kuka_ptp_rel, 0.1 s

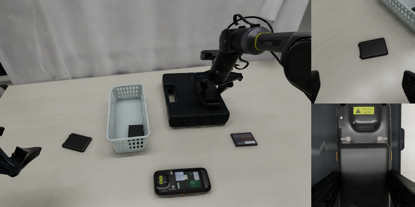R joints 3 122 -93 -1 52 4, 479 -280 99, 26 0 -96, -2 -100 0, 57. L joints 0 55 -22 -36 22 62, 252 254 172, 69 -20 -69, -46 -87 -20, 98. Camera -13 -37 516, 72 -6 -69, -9 -100 0

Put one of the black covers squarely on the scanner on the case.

R: PTP_REL {A1 0.05, A2 0.19, A3 -0.38, A4 -0.14, A5 0.38, A6 0.10}
R: GRIP(55.0)
L: GRIP(99.8)
